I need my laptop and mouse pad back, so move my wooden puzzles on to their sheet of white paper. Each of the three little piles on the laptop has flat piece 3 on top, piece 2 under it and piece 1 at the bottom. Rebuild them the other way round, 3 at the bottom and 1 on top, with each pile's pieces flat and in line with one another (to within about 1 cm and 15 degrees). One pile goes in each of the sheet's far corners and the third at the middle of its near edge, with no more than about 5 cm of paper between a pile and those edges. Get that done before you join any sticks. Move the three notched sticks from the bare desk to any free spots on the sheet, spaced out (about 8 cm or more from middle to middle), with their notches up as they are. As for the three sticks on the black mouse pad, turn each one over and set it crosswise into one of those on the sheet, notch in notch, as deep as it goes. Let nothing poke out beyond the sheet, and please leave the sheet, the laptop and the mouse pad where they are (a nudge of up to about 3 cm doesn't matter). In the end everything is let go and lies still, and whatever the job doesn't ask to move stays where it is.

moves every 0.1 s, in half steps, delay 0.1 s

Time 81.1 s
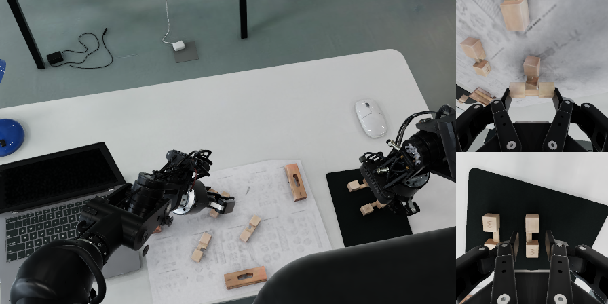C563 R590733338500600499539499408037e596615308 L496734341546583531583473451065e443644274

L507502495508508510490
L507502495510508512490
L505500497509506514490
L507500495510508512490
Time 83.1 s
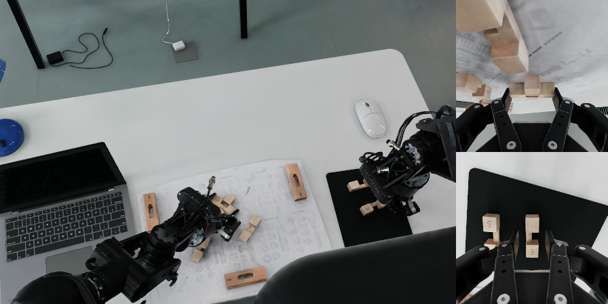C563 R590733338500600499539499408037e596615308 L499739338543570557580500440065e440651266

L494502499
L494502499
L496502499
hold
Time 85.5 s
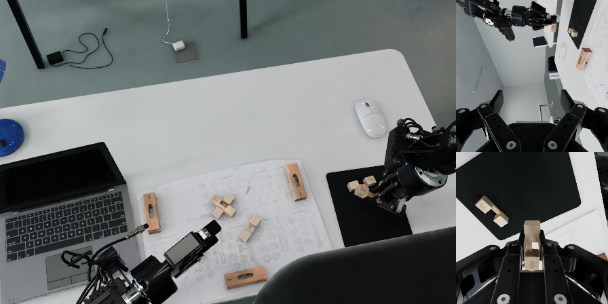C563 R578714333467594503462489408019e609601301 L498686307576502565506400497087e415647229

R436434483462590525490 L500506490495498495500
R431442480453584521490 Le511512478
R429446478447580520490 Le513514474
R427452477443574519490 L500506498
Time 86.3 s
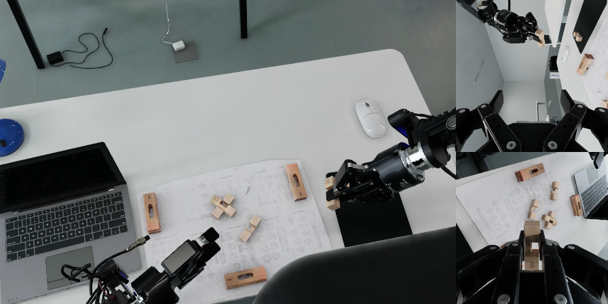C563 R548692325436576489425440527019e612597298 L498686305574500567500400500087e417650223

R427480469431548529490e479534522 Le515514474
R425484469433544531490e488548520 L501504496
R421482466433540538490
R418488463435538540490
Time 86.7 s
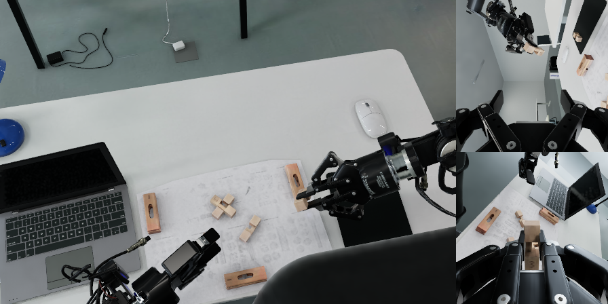C563 R532686320415550484458452577019e608604302 L498686304575500567500400500087e418651220

R414492460436536542490
R409494457440534545490e504608499 Le512510480
R405496457442534546490e507624487 Le514512478
R429502466456526536490 L501504496
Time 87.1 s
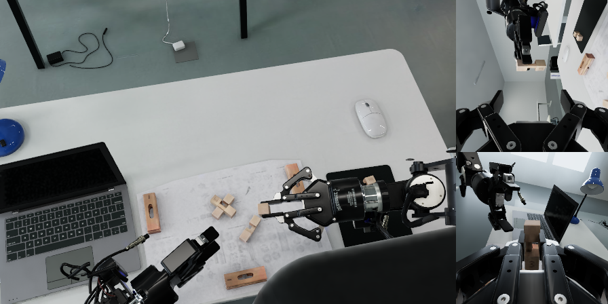C563 R514683314401516495493483598019e605619304 L498686305575500566500400500087e419652219

R447504469471516525490
R472502486485508511490e500544488
R489500492495502505490e508522489
hold
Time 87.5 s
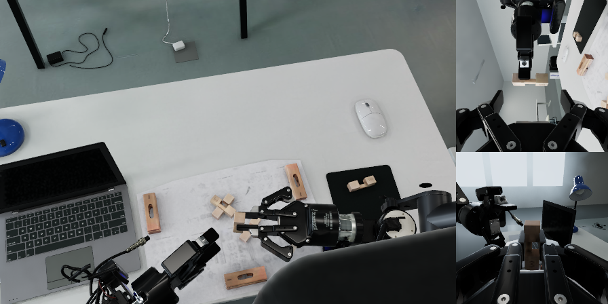C563 R505683310400501504504500600019e604633302 L498686304574500567500400500087e420652218

hold
hold
hold
hold
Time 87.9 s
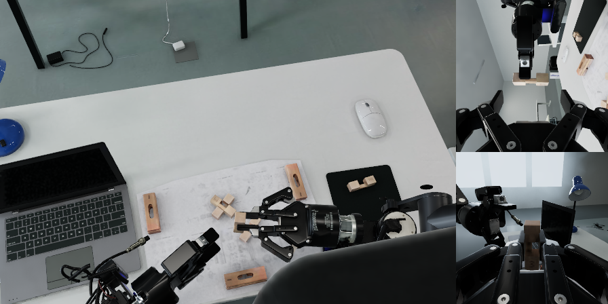C563 R505683310400501505505501600019e605633301 L498686304575500567500400500087e421653218

L512498511
L524498523500500502500
L534494533502500502500
L540492536502500502500
L533494527
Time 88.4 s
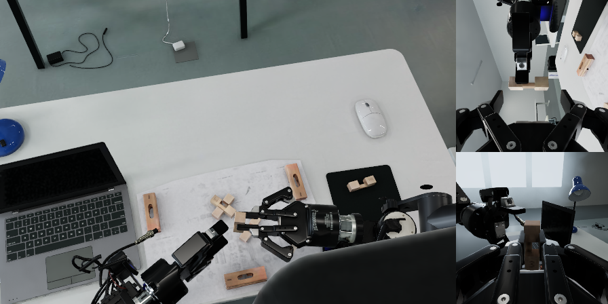C563 R505683310400500505505500600019e605634301 L503687309574502567502400501087e422655220

L523494519
L510498510
L503498505e509508494
L500500500500500500463e508506491
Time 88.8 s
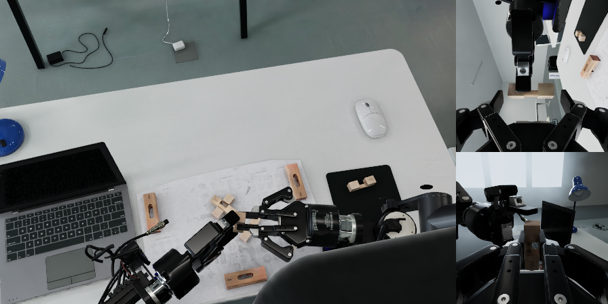C563 R505683310400500505505500600019e605634301 L506686312575502567503400500087e425658223

L500502498500500500463
L500502498500500500473
L500502500500500500486
L500502500500500500486
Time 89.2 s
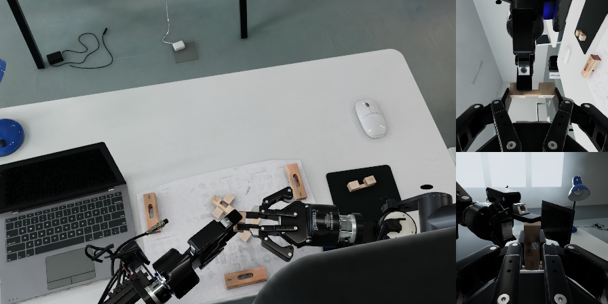C563 R505683310400501505505500600019e605634301 L506686312574502567502400500065e426658222

L500502500500500500486
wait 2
R500498498500500500527
R500498498500500500527
R500500500500500500520
hold
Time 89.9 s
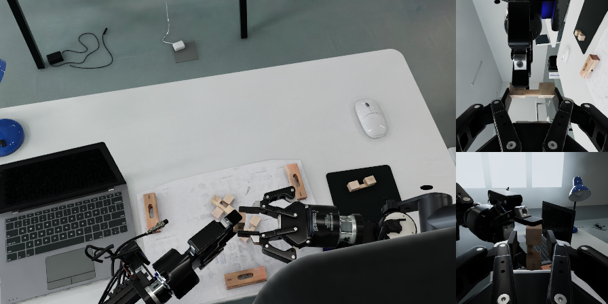C563 R505683310400500505505501600042e605633301 L506686312574502567503400500065e426658222

hold
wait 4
R519500498
R537500497
R566506507502500492500 L486498487
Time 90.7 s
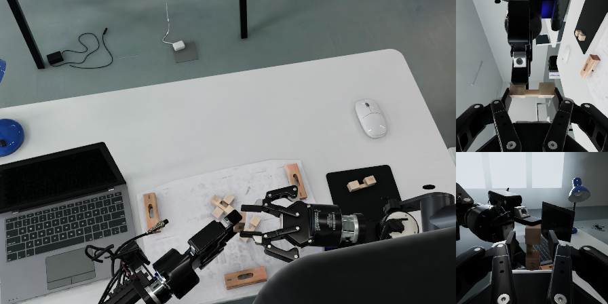C563 R507682310400500505505500600044e607632301 L506686312574502567502400500065e425658222

R584506517500500488500e570476465 L471498474
R601508547505498473493e579450461 L456514487506506532490
R615516568509500457493 L452524507514512564490
R617518580514498448495 L447528522522514582490
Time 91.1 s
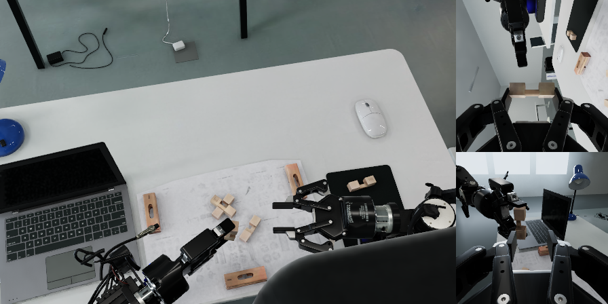C563 R523685314401515501501499600041e617626296 L501688309576511564516401497065e421654221

R613520580515496446500 L449538522524516586490
R611526579515496444500 L453554521524516586490
R608532574516494440500 L457564520524518586490
R604542572514494438500 L464584519524518586490
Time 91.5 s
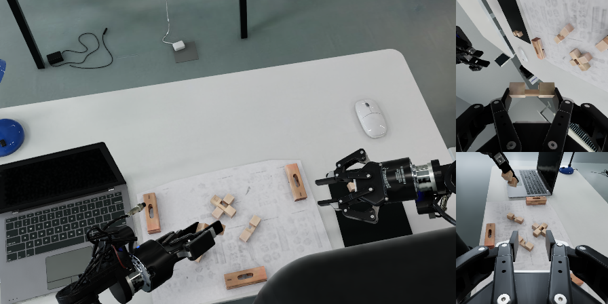C563 R546692328415553500494491599038e622612293 L492699313565546560569431478065e414646227

R598548569514492438500 L467598520524518586490
R591560563514492438500 L478612518518514573490
R586568560514492438500 L486616518517512560490
R577582552512492439500 L496592509511508539490
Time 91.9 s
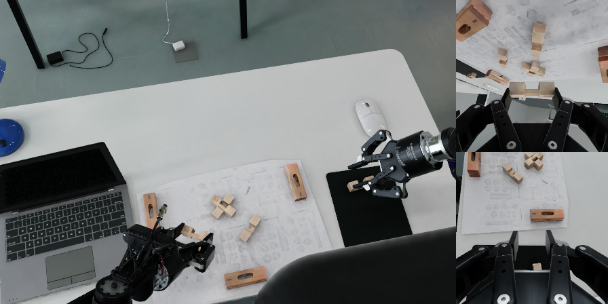C563 R568704341447585504484486598038e617607296 L484721315537568563591485462065e418649235

R568592546512490441500 L503562507506504520490
R552602535509490447500 L501528506504502509490
R544610525507492453500e416560540 L500510502
R526590511504494468500
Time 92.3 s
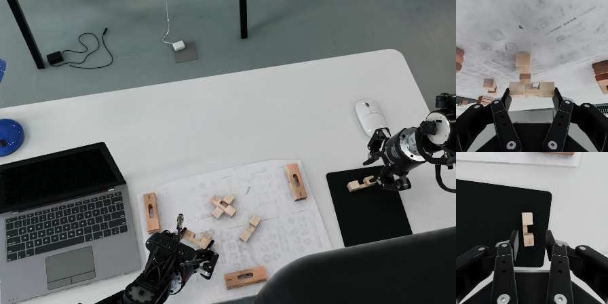C563 R582722351485598510474486595038e606611304 L484732316530571564591500458065e423655238

R512564500502494480500
R504532499500498492500
R503514496
R502504498
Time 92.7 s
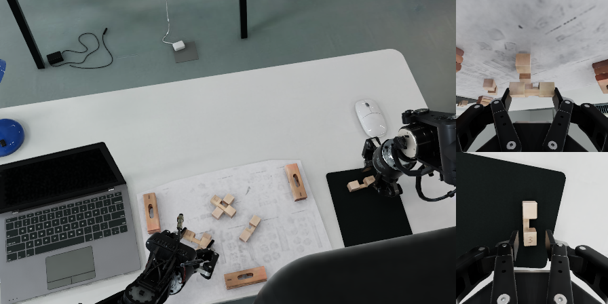C563 R585732352497599512470488595038e597619307 L484732316530570564591500458065e424655238

R501502496
hold
hold
hold
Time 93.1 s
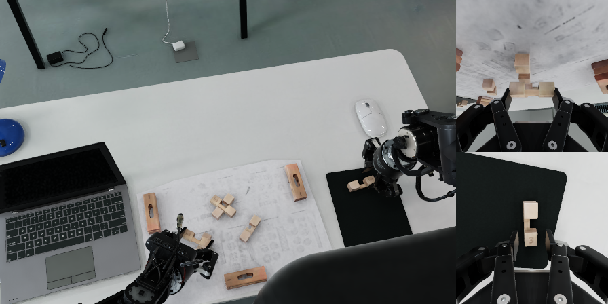C563 R585733352497599511470488595038e597619307 L484732316529570565591500458065e423655239

hold
L500502500485500495490
L500504500472502488490
L498498508472504488490
L495502507471504490490
L496502507470504488490
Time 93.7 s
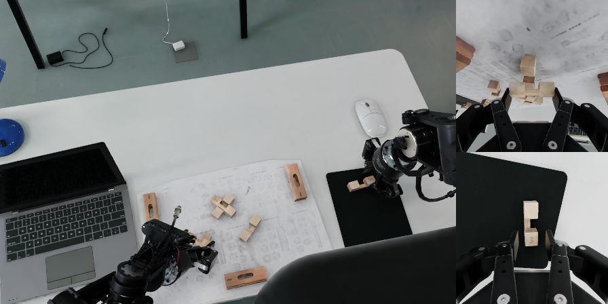C563 R585733352497599511470488595038e597619307 L485733315537580547589483458065e423652244

L496500509470502488490
L500498508483502493490
L505496507
L508500500
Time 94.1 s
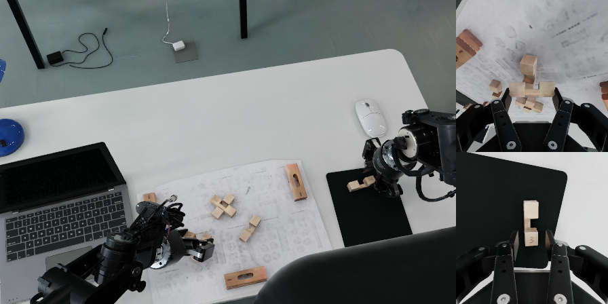C563 R585733352497599511470488595038e597619307 L485734316542583535587472460065e423650249

L507502495
L507504493
L509504494
L511502494503504507490
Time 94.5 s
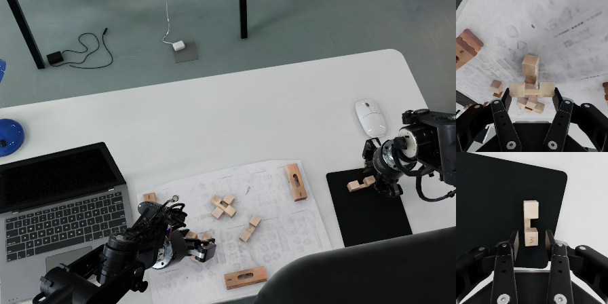C563 R585733352497599511470488595038e597619307 L486734316542583535587473460065e423650249

L511502494506508511490
L514500493506508511490
L511500494507508514490
L512500492507508514490
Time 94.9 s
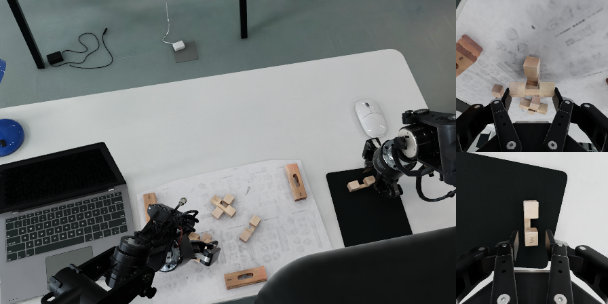C563 R585733352497599511470488595038e597619307 L487734315537585537588482455065e424651250

L512502492505508513490
L511502494506506511490
L511502496506504511490
L509504494506504511490
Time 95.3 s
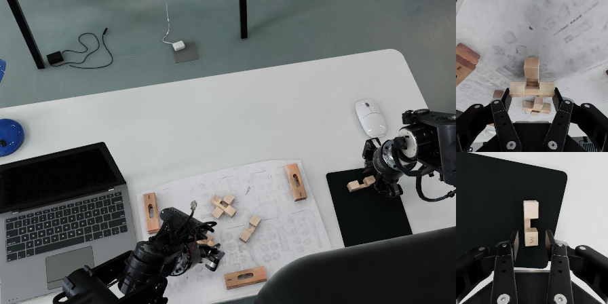C563 R585733352497599511470488595038e597619307 L488735315529587540587493451065e426652250

L509506494506504509490
L507508493507502504490
L505510493507502497490
L502512490505502495490
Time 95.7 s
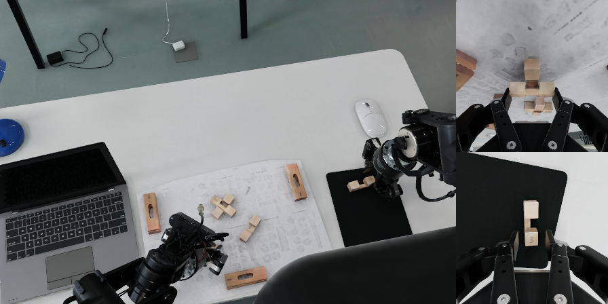C563 R585733352497599511470488595038e597619307 L489736315526585545586501449065e427654250

L495514493505500495490
L493512493512498492490
L494510491519498487490
L491514484521500488490
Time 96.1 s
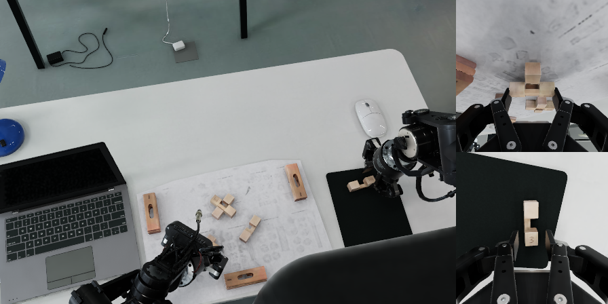C563 R585733352497599511470488595038e597619307 L490737315531579552586500449065e427655246

L489516484521500488490
L493512486510498492490
L494510489
L499502496
